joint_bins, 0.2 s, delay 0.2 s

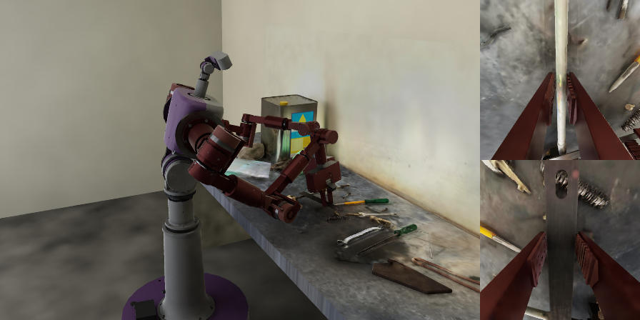R joints 161 -107 -103 -68 -10 117 84, 605 -100 55, 17 -11 -98, -92 -38 -12, 29. L joints -1 87 -13 -64 -72 80 -81, 656 60 33, 8 -20 -98, 37 -90 22, 11. Base. Head 1 64. Camera -224 -1595 852, 27 90 -34, 96 -28 0

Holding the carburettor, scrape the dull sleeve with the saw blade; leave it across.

125 128 127 124 128 130 127 49 128 128 128 128 128 128 128 11 128 128 128 128 128
